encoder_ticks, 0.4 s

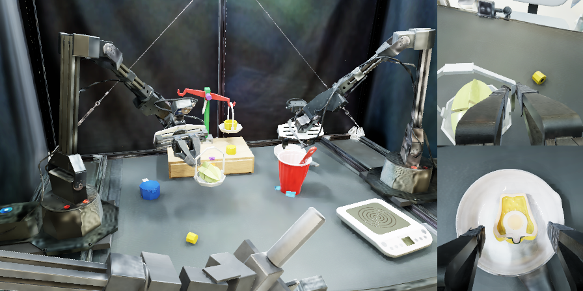R joints -31 6 41 -60 43 113, 282 -234 52, 64 -9 -76, -14 -99 0, 58. L joints 43 13 31 -58 93 136, 35 162 143, -90 -26 -34, -29 96 4, 3. Camera -745 287 525, 90 -21 -39, -23 -97 1
1690,2112,2518,1369,2532,3336,58,2540,2191,2398,1391,3110,3595,3

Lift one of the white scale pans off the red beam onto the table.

1690,2112,2518,1369,2532,3336,58,2400,2273,2336,1402,3114,3634,0
